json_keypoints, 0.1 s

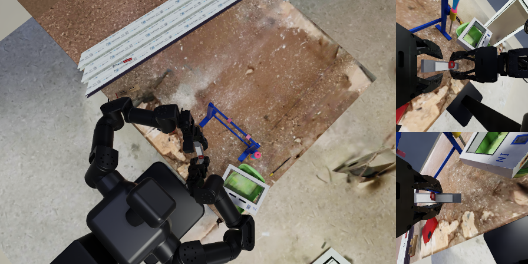R 346 11 121, 49 31 -81, -76 61 -23, 35. L 363 45 146, -12 -48 -87, -75 62 -23, 50. Camera 247 -63 1492, 13 13 -98, 72 -69 0
{"right": {"points": [286.8, -26.5, 218.5, 366.7, -6.1, 127.1, 325.0, 27.6, 114.7]}, "left": {"points": [377.3, 101.6, 250.4, 336.1, 66.1, 137.8, 389.0, 23.0, 153.9]}}

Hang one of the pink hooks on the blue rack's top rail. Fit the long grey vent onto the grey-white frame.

{"right": {"points": [286.8, -25.1, 219.2, 353.2, 6.2, 123.8, 338.0, 18.5, 119.3]}, "left": {"points": [378.5, 108.3, 261.6, 336.7, 73.0, 149.0, 390.2, 29.4, 165.1]}}
